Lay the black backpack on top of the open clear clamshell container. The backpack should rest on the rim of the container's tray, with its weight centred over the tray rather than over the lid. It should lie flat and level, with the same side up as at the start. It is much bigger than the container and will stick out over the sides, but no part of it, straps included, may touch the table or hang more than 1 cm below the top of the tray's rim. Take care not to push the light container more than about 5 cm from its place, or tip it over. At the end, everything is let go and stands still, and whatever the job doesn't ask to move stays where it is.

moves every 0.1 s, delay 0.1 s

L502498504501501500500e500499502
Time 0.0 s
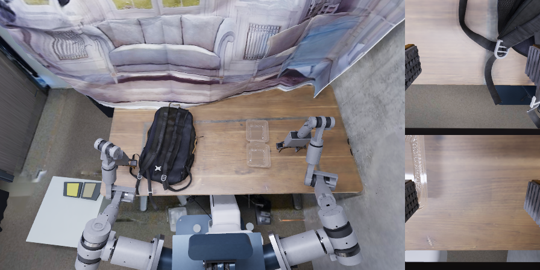C565 R610796362500600500600500499082e622767315 L396793341500600502600500501081e392773304

R500498503 L507494516504501501500e497495506
R501498504 L517488531509503502500e495489511
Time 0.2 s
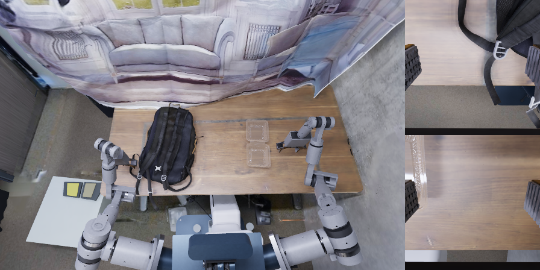C565 R610796362500600500600500499082e622767315 L398792344500600504600500499081e392771306

R500499502 L527482542512506503500e493484517
R500499502 L537479546513508503500e492478521
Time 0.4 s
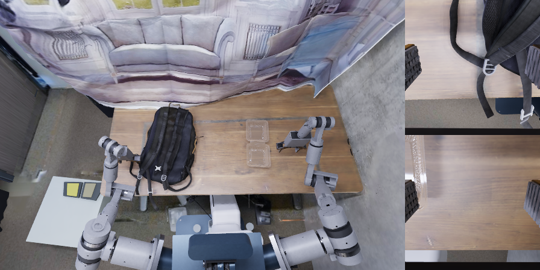C565 R610796362500600500600500499082e622767315 L404788353499599513600502494081e391768309

R500498502 L546478546513508502500e492474523
L552481541512508502500e492471524
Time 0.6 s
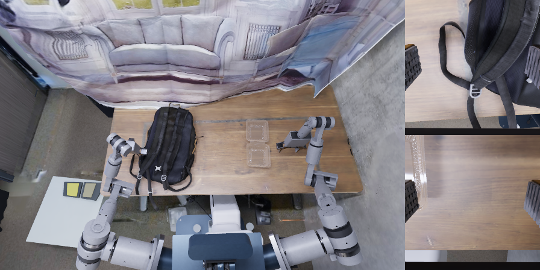C565 R610796362500600500600500499082e622767315 L415783364500597523599503488081e389763314

L556485535511508501500e492468524
L554492526509508501500e492467522
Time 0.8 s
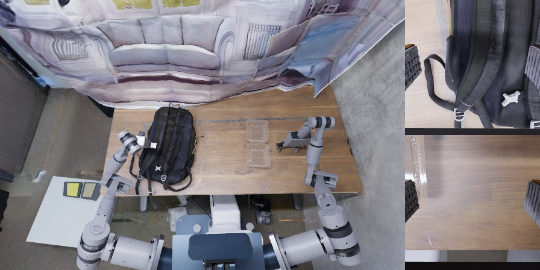C565 R610796362500600500600500499082e622767315 L428780372501595531598505481081e388756319

L549500517506506500500e493467520
L543507510503504500500e493467518
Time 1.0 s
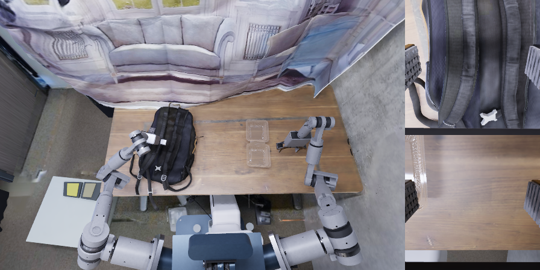C565 R610796362500600500600500499082e622767315 L440780375504593535597505476081e387749323

L533512506501502500500e494469516
L523514504e495473512
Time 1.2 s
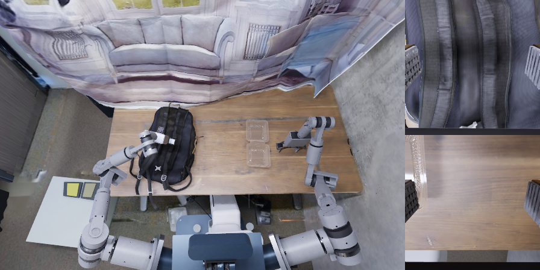C565 R610796362500600500600500499082e622767315 L449782377506593536596504473081e385743327

L514515502499499501500e496478509
L508512501498499500500e497484506
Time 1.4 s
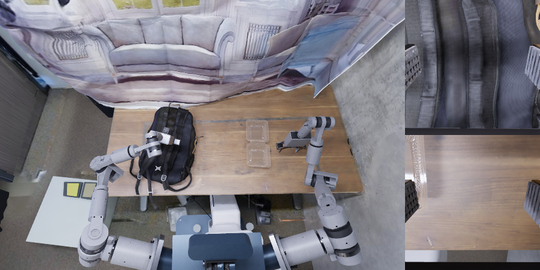C565 R610796362500600500600500499082e622767315 L453785377506594535596504473081e385738329

L502507501e497490503
L499503501e498496501
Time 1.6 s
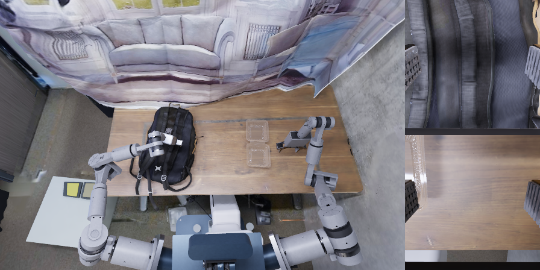C565 R610796362500600500600500499082e622767315 L454787377506594534596504473081e384736330

L497501501
L497501501
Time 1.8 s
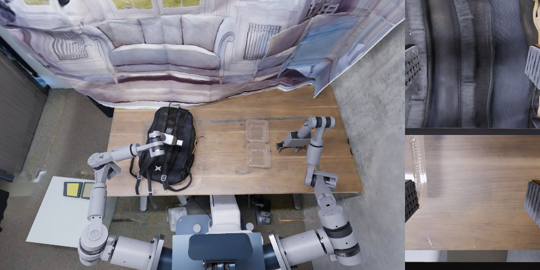C565 R610796362500600500600500499082e622767315 L454787377506594534596504473081e384735330

L498501501
L498501501
L497501501
L498500501
hold
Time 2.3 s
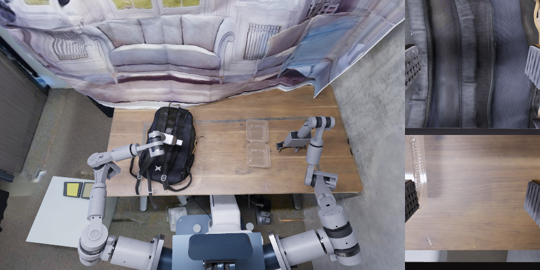C565 R610796362500600500600500499082e622767315 L454787377505594534596504474081e384735330

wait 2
L502513504e503510496
L506542510e508530487
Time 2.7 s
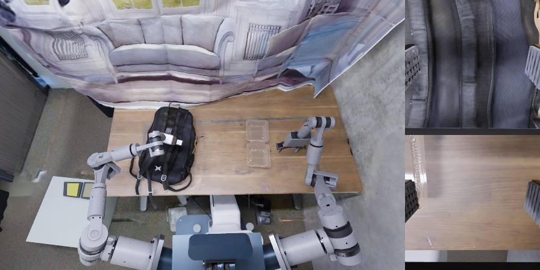C565 R610796362500600500600500499082e622767315 L454788379505594535597504475081e385738329

L507564510e511544479
L503557504e509537480
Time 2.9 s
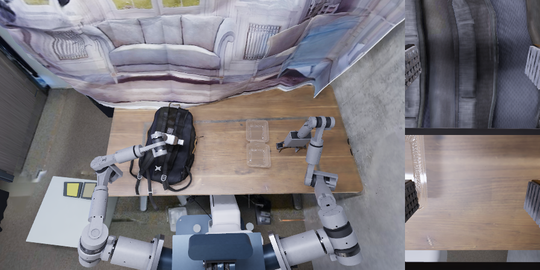C565 R610796362500600500600500499082e622767315 L456801381506594535597504475081e386745326

L500527499e504517490
L499506498
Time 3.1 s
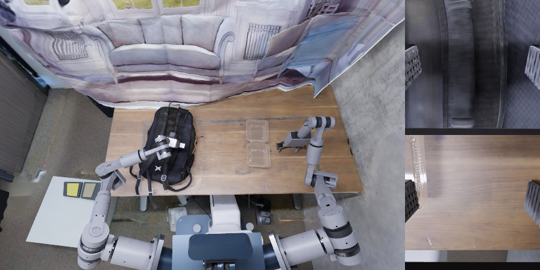C565 R610796362500600500600500499082e622767315 L455809381505594533597504475081e387750323

hold
hold
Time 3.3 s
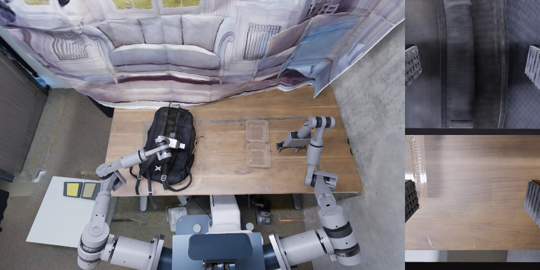C565 R610796362500600500600500499082e622767315 L455809381505594533597504475081e388750323

hold
L500501501500500500488
L500502501500500500488
L501502500500500500491
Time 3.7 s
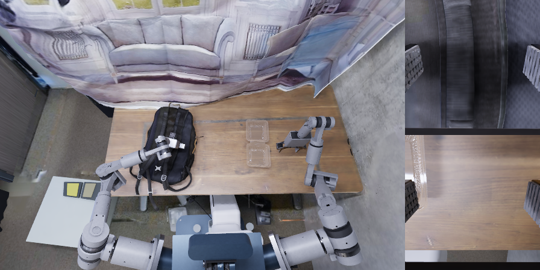C565 R610796362500600500600500499082e622767315 L455809381505594533597504475074e388750323

L501502500
L500503500
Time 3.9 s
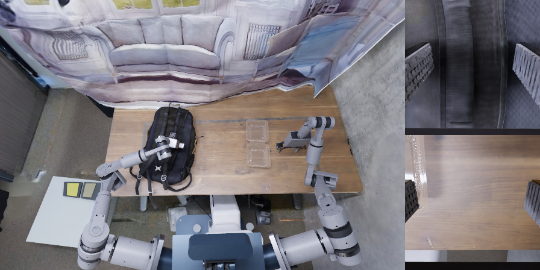C565 R610796362500600500600500499082e622767315 L456809381505594534597503475067e388750323

L500503500
hold
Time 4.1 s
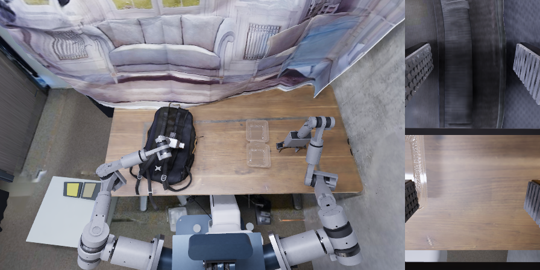C565 R610796362500600500600500499082e622767315 L456809381505594534597503475067e388750323

L500502500
L500502500
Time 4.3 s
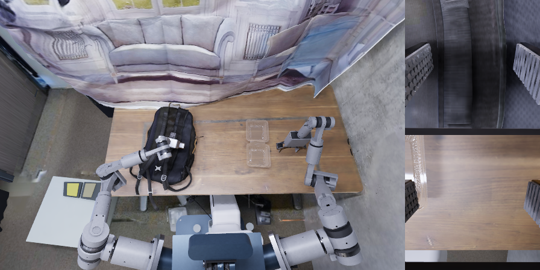C565 R610796362500600500600500499082e622767315 L456809381505594534597503475067e388750323

L500503500
L500503500
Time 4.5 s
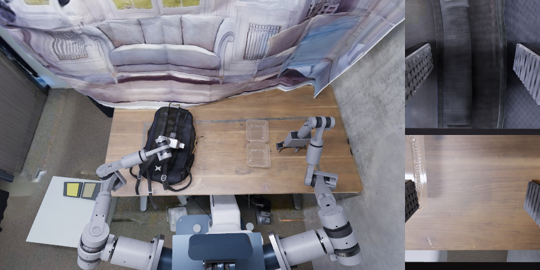C565 R610796362500600500600500499082e622767315 L456810381505594534597503475067e388751322

L500503500
L500503500
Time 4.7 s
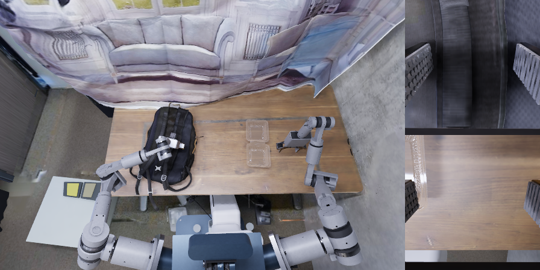C565 R610796362500600500600500499082e622767315 L456810381505594534597503475067e388751322

L500503500
L500503500
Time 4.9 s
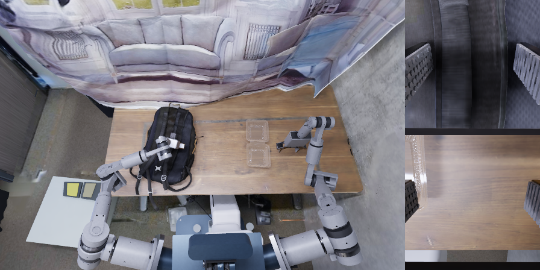C565 R610796362500600500600500499082e622767315 L456811381505594534597503475067e388751322

L500503500
L500502500
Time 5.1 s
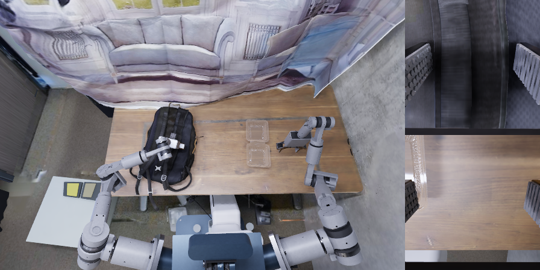C565 R610796362500600500600500499082e622767315 L456811381505594534597503475067e388751322

L500502500
L500503500
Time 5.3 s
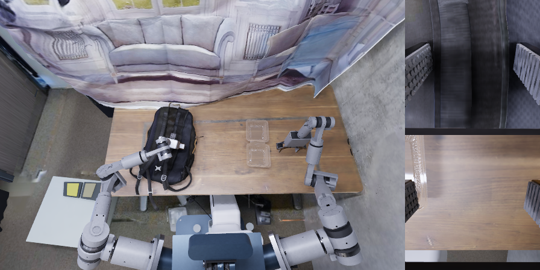C565 R610796362500600500600500499082e622767315 L456812381505594534597503475067e388751322

L500500500
L500500500
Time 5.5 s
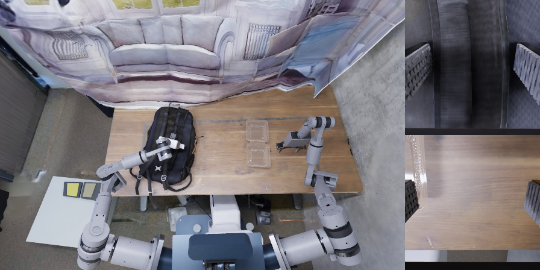C565 R610796362500600500600500499082e622767315 L456812381505594534597504474067e388751322

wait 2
L500499500500500500496
L500498499
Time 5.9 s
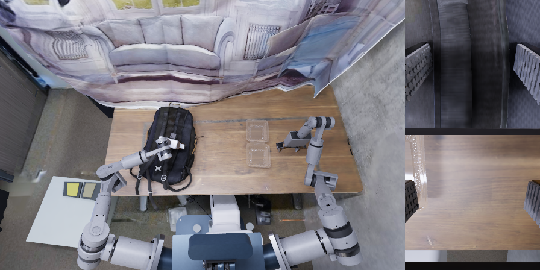C565 R610796362500600500600500499082e622767315 L456812381505594534597504474067e388751322

L500497499500500500490
L500497499500500500491
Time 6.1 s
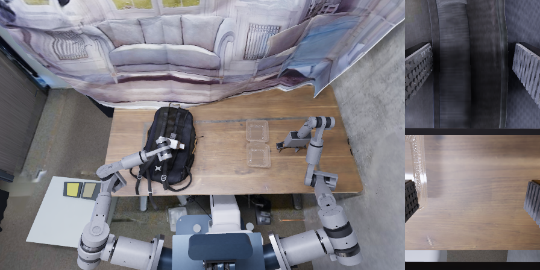C565 R610796362500600500600500499082e622767315 L456811381506594534597503475064e388751322

L500499500500500500460
L500500500500501500460
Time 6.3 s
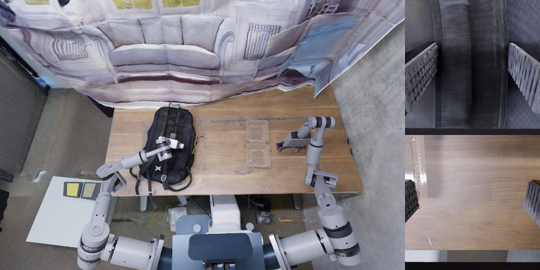C565 R610796362500600500600500499082e622767315 L456811382505594534597504476051e388751322

L500500500500501500460
L500500500500500500460
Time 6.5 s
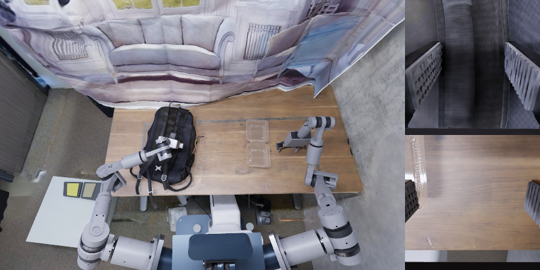C565 R610796362500600500600500499082e622767315 L456811382505594534597504476051e388751322

L500500500500500500460
hold
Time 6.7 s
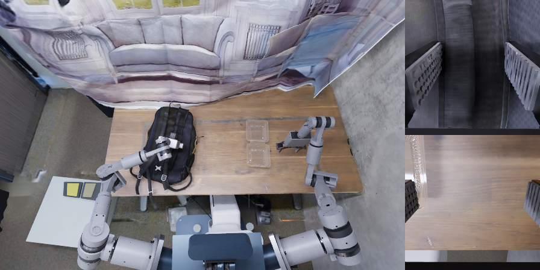C565 R610796362500600500600500499082e622767315 L456811382505594534597504475051e388751322

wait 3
L500493500
L500485500
L502475500
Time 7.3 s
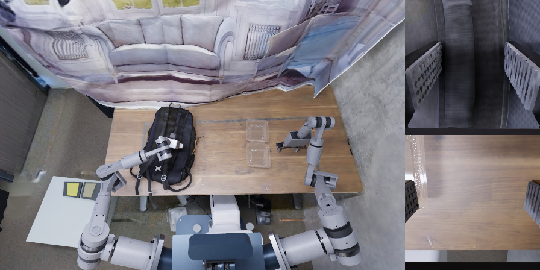C565 R610796362500600500600500499082e622767315 L456810380505595532597503475051e388750323

L506465502
L505476503
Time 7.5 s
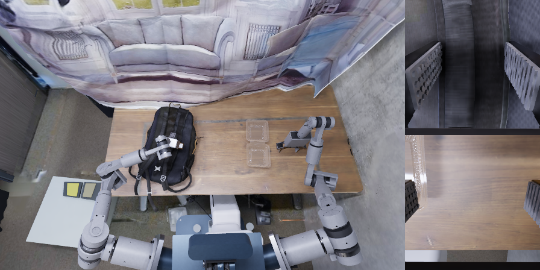C565 R610796362500600500600500499082e622767315 L457803380505595532597504475051e389748325

L502492502
L500500501
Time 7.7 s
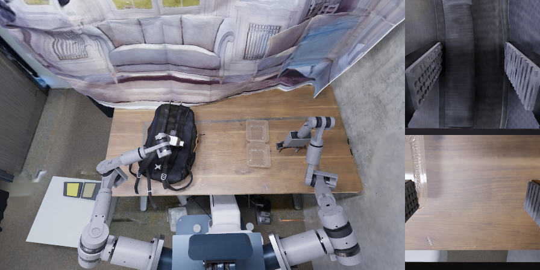C565 R610796362500600500600500499082e622767315 L458801380506594533597503475051e389747326

hold
hold
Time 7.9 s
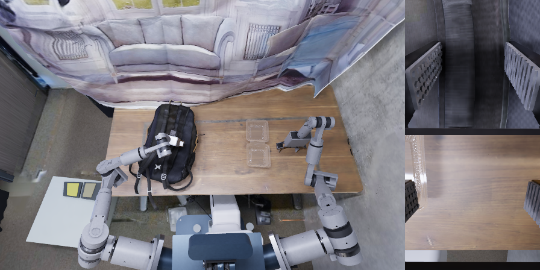C565 R610796362500600500600500499082e622767315 L457801380505594533597503475051e389747326

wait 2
L504501502500498500490e506500501
L513504506499492499490e519501503
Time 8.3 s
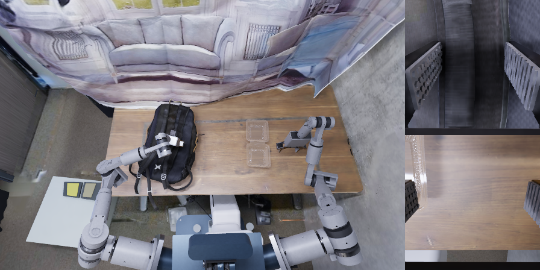C565 R610796362500600500600500499082e622767315 L457801381505594533597504477051e391747326

L524508510499485499490e536502505
L533511510499481499490e549502504
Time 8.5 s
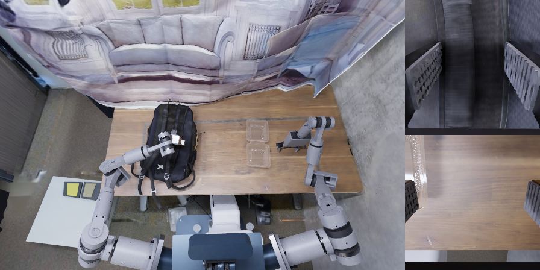C565 R610796362500600500600500499082e622767315 L461803383501595533599503488051e398747327

L537512508499479500490e556501502
L536511504500479501490e558499499
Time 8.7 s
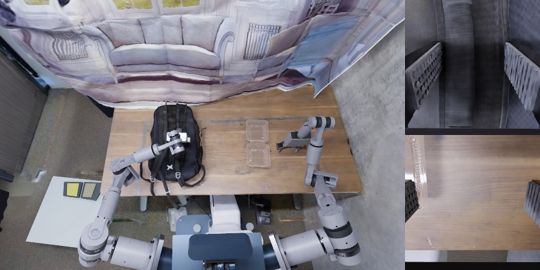C565 R610796362500600500600500499082e622767315 L469806386497595532600502504051e409747327

L533509500501481501490e553498496
L526507498501485501490e542498495
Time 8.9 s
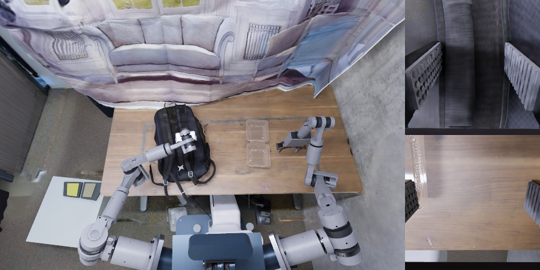C565 R610796362500600500600500499082e622767315 L476808386491594532598502520051e420747327

L515503498501491501490e526498496
L507501498e511499498
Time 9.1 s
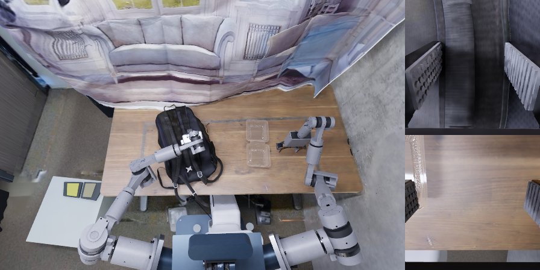C565 R610796362500600500600500499082e622767315 L480809385489594531596503527051e426747326

hold
hold
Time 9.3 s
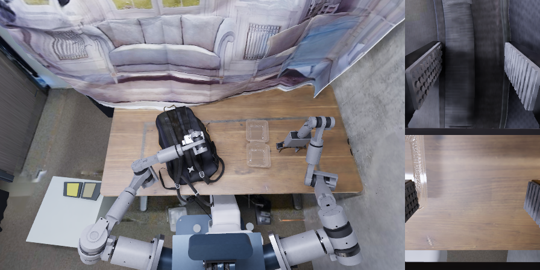C565 R610796362500600500600500499082e622767315 L480809385488594531596503527051e427747326

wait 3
L500502501
L500503500
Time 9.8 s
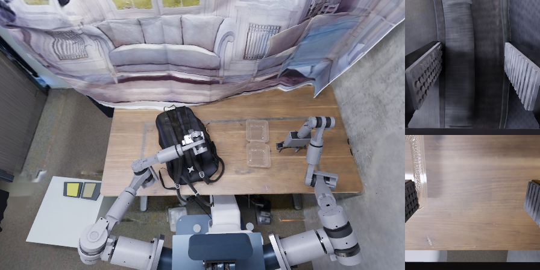C565 R610796362500600500600500499082e622767315 L480809385488594531596503527051e427747326

L500502500
L500502500e496493505
